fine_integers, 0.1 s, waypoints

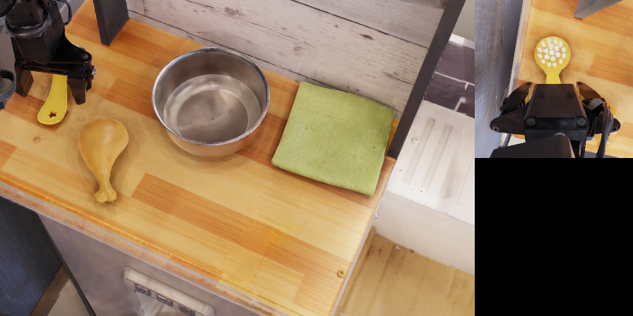R 305 187 31, -1 -1 -100, 26 -96 1, 51. Camera 21 -158 607, 44 21 -88, 43 -90 0
30460,18652,3060,31056,4177,-181,5140

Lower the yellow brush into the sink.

30554,18919,2260,31184,4210,344,5140
